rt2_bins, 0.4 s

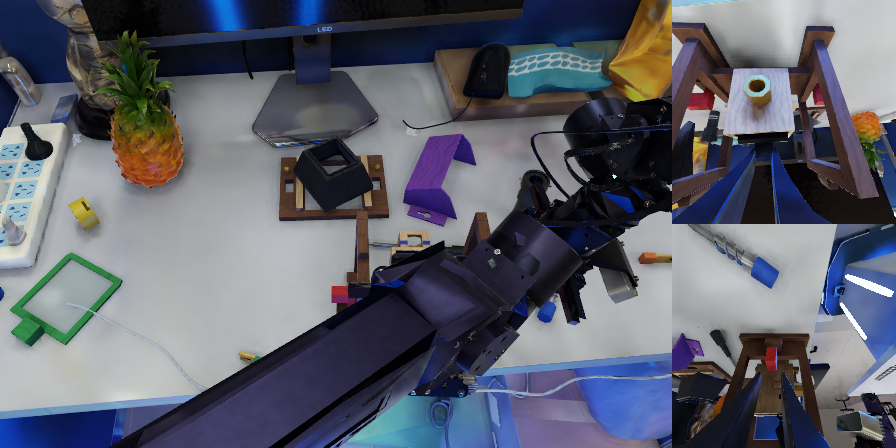R 323 -279 91, 9 38 -92, -97 26 1, 21. L 336 -178 129, 67 -15 -72, 26 97 4, 18. Camera 71 -12 607, 59 -15 -80, -25 -97 0

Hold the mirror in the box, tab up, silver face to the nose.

0 128 128 128 128 128 128 196 128 128 119 128 128 128 255
